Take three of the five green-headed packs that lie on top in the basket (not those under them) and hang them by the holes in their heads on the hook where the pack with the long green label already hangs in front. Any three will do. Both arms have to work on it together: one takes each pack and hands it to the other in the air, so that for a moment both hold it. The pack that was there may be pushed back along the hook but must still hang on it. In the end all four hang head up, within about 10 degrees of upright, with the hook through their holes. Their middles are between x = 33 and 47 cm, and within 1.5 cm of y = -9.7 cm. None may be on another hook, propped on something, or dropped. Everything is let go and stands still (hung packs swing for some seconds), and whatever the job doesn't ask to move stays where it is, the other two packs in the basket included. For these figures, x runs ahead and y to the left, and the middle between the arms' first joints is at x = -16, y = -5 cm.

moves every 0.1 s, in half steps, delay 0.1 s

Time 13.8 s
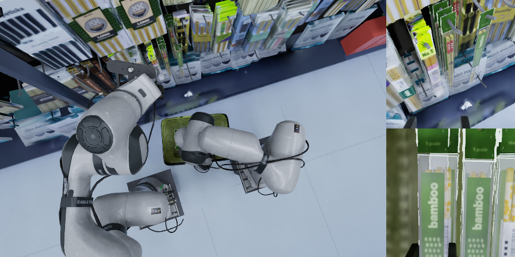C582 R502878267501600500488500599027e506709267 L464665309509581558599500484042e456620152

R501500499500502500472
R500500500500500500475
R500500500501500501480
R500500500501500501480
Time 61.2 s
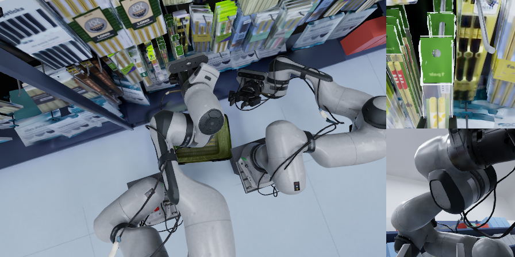C582 R543696299447436445415542533043e658676277 L489686336476564573595500532022e500625175

L496512516509498502490
L498512517513500504490
L495514520519500506490
L492512520520500508490
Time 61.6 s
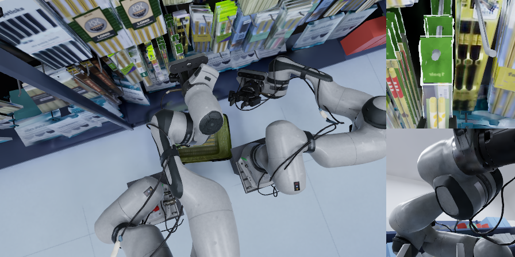C582 R543696299447436445415542533043e658676277 L489688339474557578595500532022e504628178

L491510524523498508490
L493510526526498507490
L490508529530500509490
L489504530533500511490
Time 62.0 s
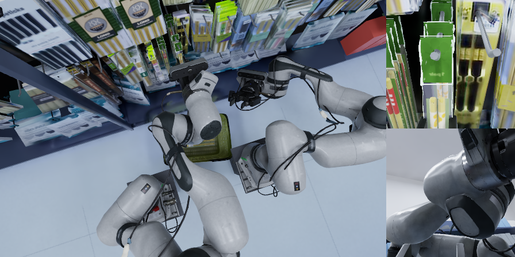C582 R543696299447436445415542533043e658676277 L487690345471540587595500532022e512636182

L494504519521500506490
L496504516513498504490
L499496516508500500490
L492498520511500502490
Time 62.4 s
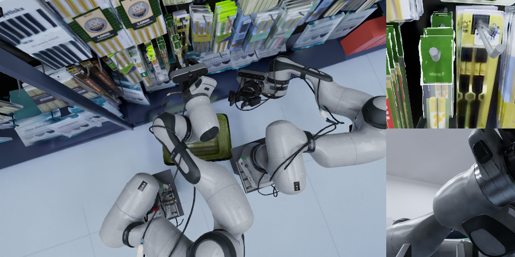C582 R543696299447436445415542533043e658676277 L485690349469527591595500532022e520646188

L495502514509500502490
L498500511
L500498508503500500490
L496498513504500501490
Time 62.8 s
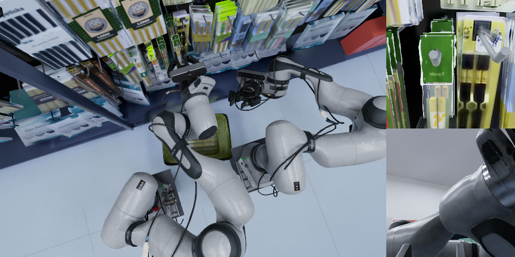C582 R543696299447436445415542533043e658676277 L485690351469524592595500532022e522650191

L495500517506500503490
L496500513
L502500507
hold
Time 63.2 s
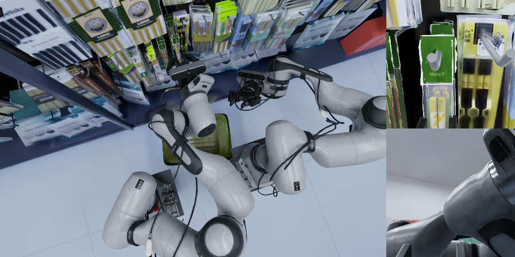C582 R543696299447436445415542533043e658676277 L484690353469521593595501532022e524651194

hold
hold
hold
hold
hold
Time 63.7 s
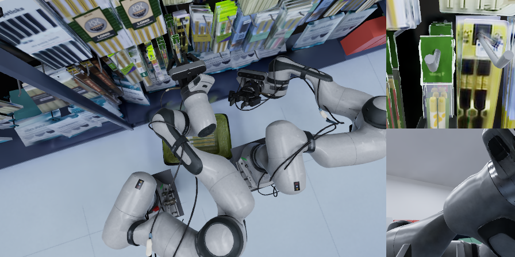C582 R543696299447436445415542533043e658676278 L484690353469521593595500532022e524651194

hold
R496506499501498499486 L500498500501500499515
R491512495503498497486 L499498499501500499515
R477536487511498488489 L500500500501500501515
R467556480516498482500 L501500499501500501507
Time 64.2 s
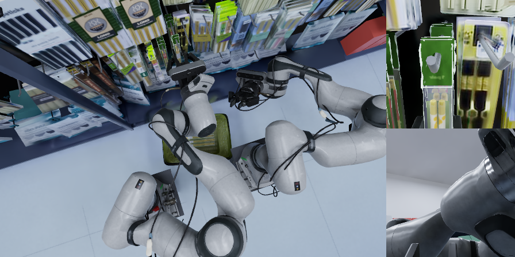C582 R540700298445439442417544533029e657676279 L484690353469521593595500532037e524652193

R467556480518498481500 L501500499
R465552479516498482500
R464556477518498481500 L499502499
R465554479516498482500e484478526
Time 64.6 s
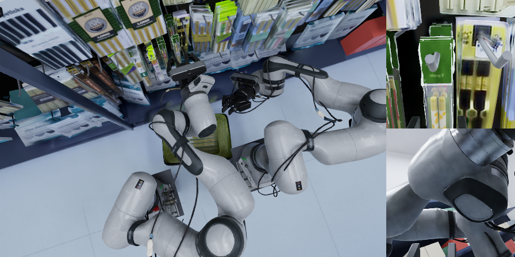C582 R532713293438457434424552539029e654672285 L484690353469520593595500532037e524652193

R465552482516496482500e483476530 L500500497
R464556480518496481500 L501500496499500499500
R465554479519498482500 L501500496
R465552479516498482500 L510498468487500496500
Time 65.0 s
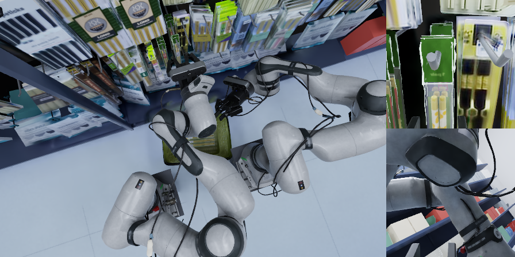C582 R525723289435472429429556543029e651669290 L484690353469521593595499532037e522650190

R468554479518498481500 L519496441477500492500
R467554480516498482500 L527496427473502491500
R464554480516498482500 L514492429473504494506
R464556480518498481500 L500488441474504495506
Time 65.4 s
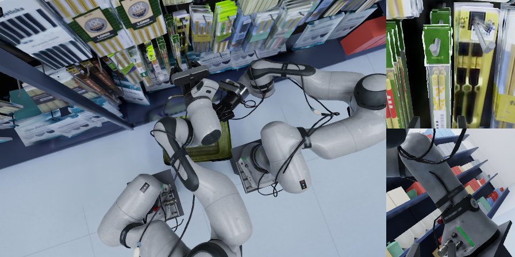C582 R517736285433492426437560550029e647665296 L488689339471539588595500531039e511638176

R467554480518498481500e470480532 L499484445474506493506
R465554479516498482500 L489476449476514494500
R465556482518498481500 L470470456477518498500
R465554482515498481500 L462472462480518498500
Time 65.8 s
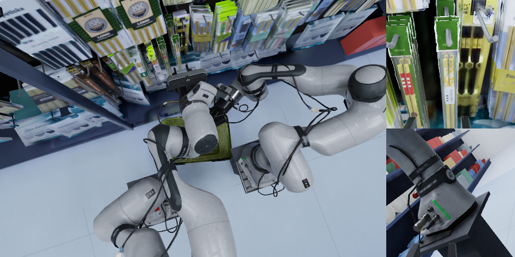C582 R511746281434508425443561556029e641662302 L485684330479552583597502524043e496628167

R465554479515498481500 L466468463480518498500
R465558482518498481500 L469466460480520498500
R465556482518498481500 L464466462480520498500
R464554480516498480500 L463466463482520499500
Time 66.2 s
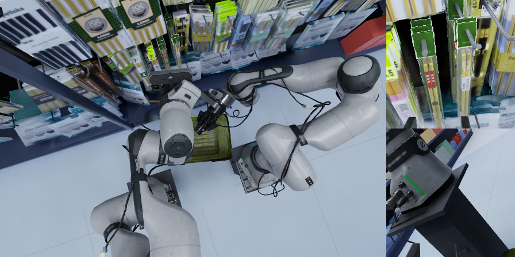C582 R504758277438526426451561562029e632661310 L478678323491563577599502510043e478620160

R465558482516498480500 L462466462480520501500
R467556480516498482500 L463466463480518498500
R465556482516498482500 L466464463480520498500
R467558486519500479500 L463464463480520498500
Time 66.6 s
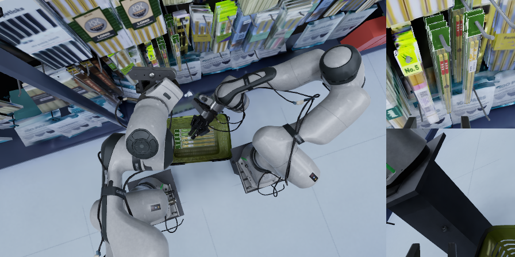C582 R496771273444544430459559570029e616659320 L470670315503574567600502494043e465620154

R470556486518500481500 L465466465480518498500
R471556484519498479500 L476478476487512499500
R471558490520500478500 L487490488493508502500
R473562494524500476500 L493494490496506502500
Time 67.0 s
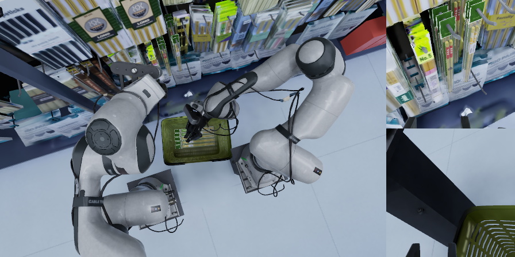C582 R490782271453562437467553578029e594656325 L465666311508580560599501486043e461620152

R471564493526500475500 L488490489494506500500
R479566499527500473500 L493492493
R483564506529502472500 L497498497
R491558513530502473500
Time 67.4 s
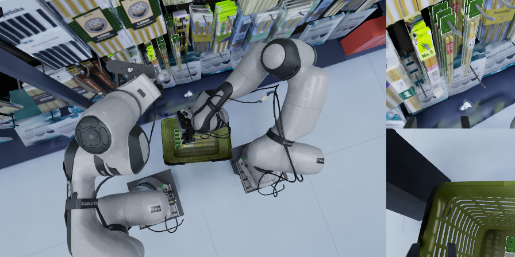C582 R487794271465579450475544586029e569651323 L464664309510581558599500484043e460620152

R496554516531502475500
R507552522531504475500
R511548526531504475500
R512546528533504476500
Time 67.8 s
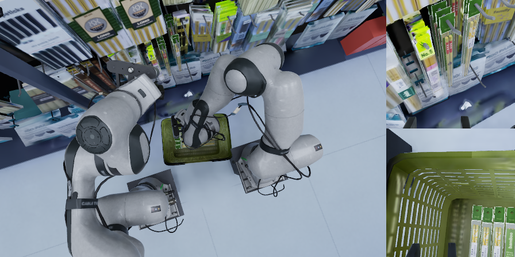C582 R488805276481594473483524595029e538644306 L464664309509581558599500484043e460620152

R514546529533504476500
R517556526529504478500
R517564523527504479500
R513574518519504485500
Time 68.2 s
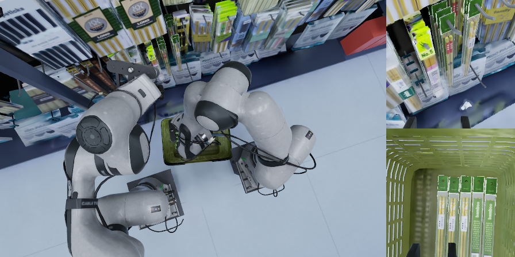C582 R491814280494599491487508599029e520646289 L464664309509581558599500484043e460620152

R513578512515504489500
R509572508508504494500
R509570508506502497500
R507572498
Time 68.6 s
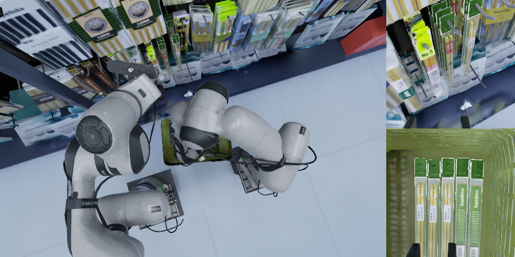C582 R493830282499600499488501599029e509660280 L464664309509581558599500484043e460620152

R508570497503502497500
R508572497e484572496
R504572496
R505572494
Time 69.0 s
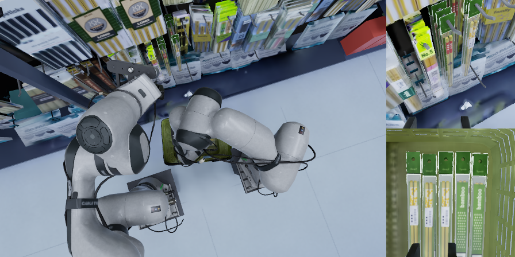C582 R494844281501600501489499599029e506674280 L464664309509581558599500484043e460620152

R507572495
R505572494
R505570494
R507562495
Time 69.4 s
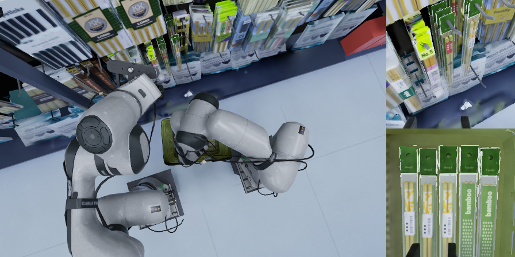C582 R496857280500600500489500599029e506687280 L464664309509581558599500484043e460620152

R504548496
R501538496
R504534496
R507530495
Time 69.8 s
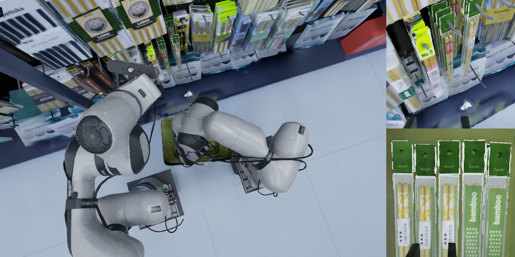C582 R496863280500600501489499599029e506694279 L464664309509581558599500484043e460620152

R506524497
R503520497
R504520496
R505520494
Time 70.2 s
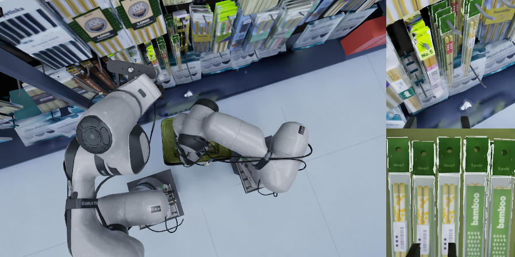C582 R496867280500600501488499599029e507698279 L464664309509581558599500484043e460620152

R507522495
R504516498
R503510497 Le511502500
R503506497 Le511502500
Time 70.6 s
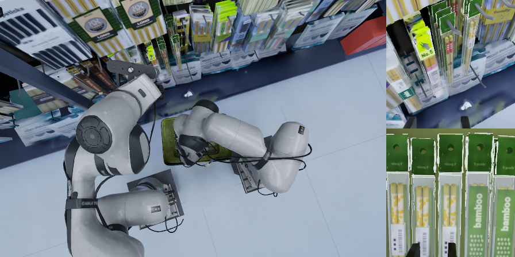C582 R496869280500600501488499599029e507700279 L464664309509581558599500484043e460620152

R504504496
R506504497
R506504497
R504504498
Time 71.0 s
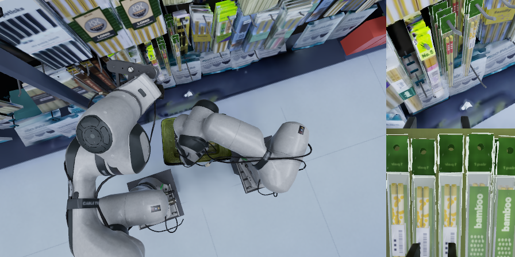C582 R496869280500600500489500599029e507700278 L464664310509581558599500484043e461620152

hold
hold
hold
hold
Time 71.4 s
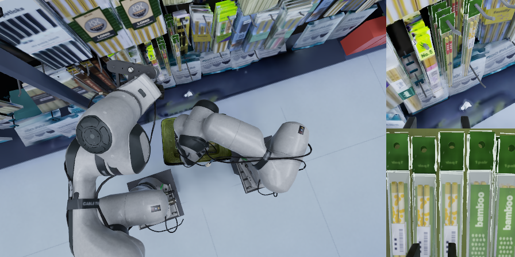C582 R497869280500600500489500599029e508701279 L464664309509581558599500484043e461620152

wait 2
R508514500
R514526502
R517532505
R510524507
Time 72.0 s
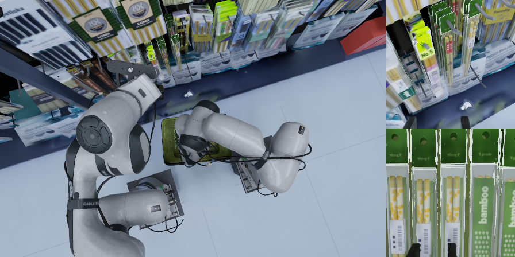C582 R499874280501600500489500599029e509704279 L464664309509581558599500484043e461621152

R506512503
R501510501
R500512500
R499510501
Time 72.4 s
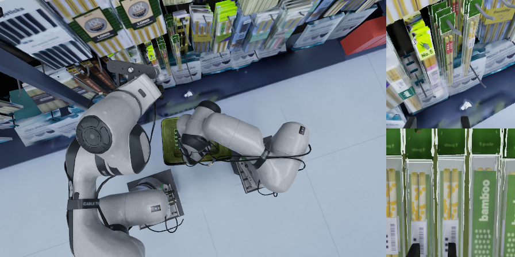C582 R500876280500600500489500599029e510707279 L464664309509581558599500484043e461621152

R501506496
R502506489
R502504483
R501504484
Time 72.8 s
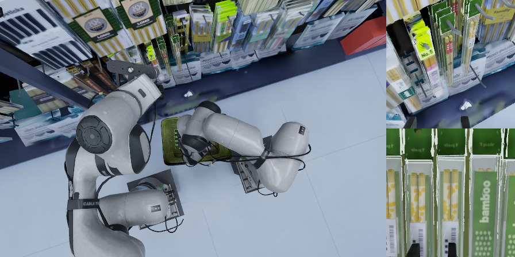C582 R500876279500600501489499599029e510708279 L464664309509581558599500484043e461621152

R502504489
R503506494
R504506496
R504504496
R504504496
R504504496
R504504496
R504504496
R504504496
R504504496
R504504496
R504504496
R504498496
R504492496
R503492503
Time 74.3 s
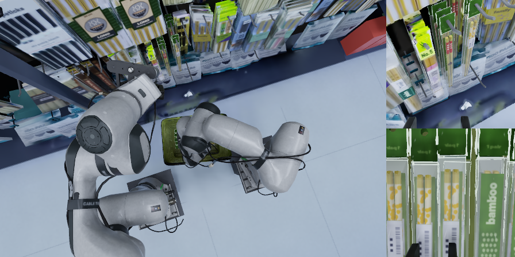C582 R500876278500600500489500599029e510707278 L464664309509581558599500484043e461621152

R499494513
R495496520
R497500519
R498498511
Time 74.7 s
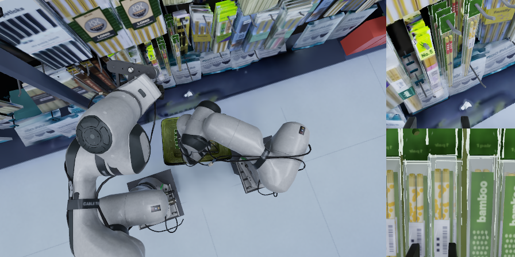C582 R499876282500600500489500599029e510707280 L464664309509581558599500484043e461621152

R499502504
R500506500
R500510500
R501512501
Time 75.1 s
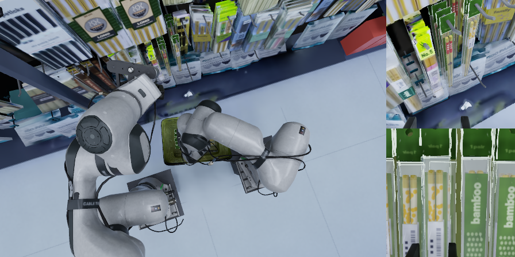C582 R499877282500600500489500599029e510707280 L464664309509581558599500484043e461621152

R500508503
hold
hold
hold
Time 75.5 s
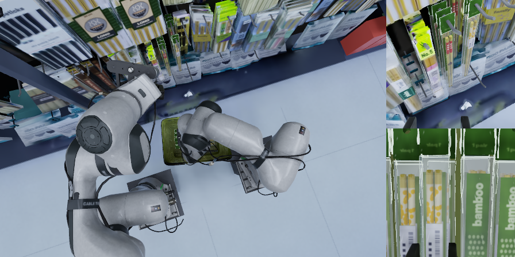C582 R499878282500600500489500599029e511708280 L464664309509581558599500484043e461621152

hold
R500498500500498500472
R500498500500498500472
R500500500500500500475
R501500499500500500480
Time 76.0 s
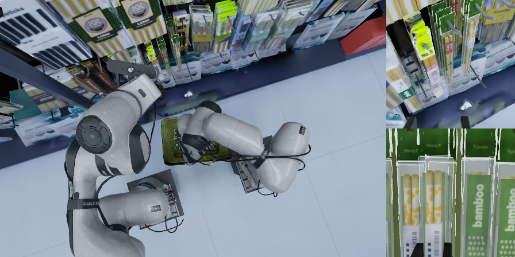C582 R499878282500600500488500599021e510707280 L464664309509581558599500484043e461621152

R501500499500500500480
R501500499500500500480
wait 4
R499492501
R499484501
R496454502
R494432503
R494426503
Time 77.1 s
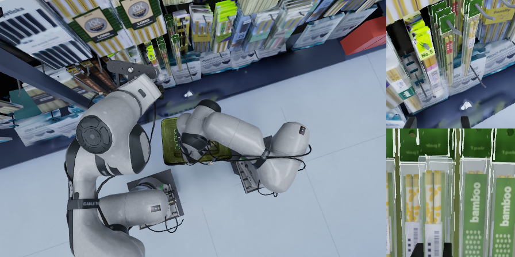C582 R498868282500600500488500599021e509700281 L464664309509581558599500484043e461621152

R496430504
R497432503
R496432502
R496428502
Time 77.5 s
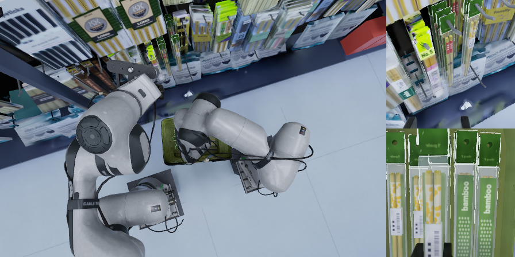C582 R497855283500600501488499599021e507686283 L464664309509581558599500484043e461621152

R496430504
R497434503
R496432502
R497430503
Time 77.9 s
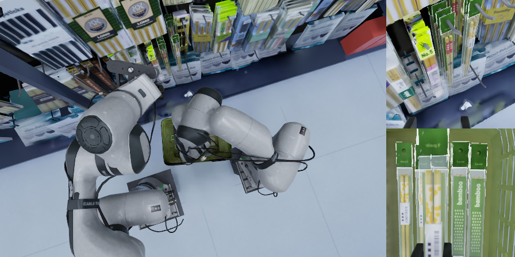C582 R496841284500600501489499599021e508672283 L464664309509581558599500484043e461621152

R497432503
R496430502497500500490
R496430499496500502490
R496432499
